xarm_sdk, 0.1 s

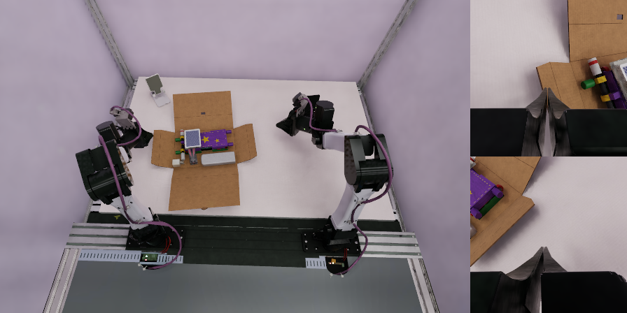R 445 -137 96, 53 80 -28, 78 -59 -22, 0. L 398 391 67, 87 -31 -38, -17 -92 36, 0. Camera -187 29 930, 49 1 -87, 3 -100 0
right.set_servo_cartesian([445.0, -137.2, 96.1, -141.6, -69.3, 16.3])
right.set_gripper_position(0)
left.set_servo_cartesian([397.7, 391.2, 67.1, 136.7, -58.5, 28.5])
left.set_gripper_position(0)

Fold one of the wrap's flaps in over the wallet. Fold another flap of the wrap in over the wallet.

right.set_servo_cartesian([430.5, -105.4, 75.6, -138.5, -74.4, 24.1])
left.set_servo_cartesian([373.8, 405.0, 66.7, 130.8, -69.7, 26.4])
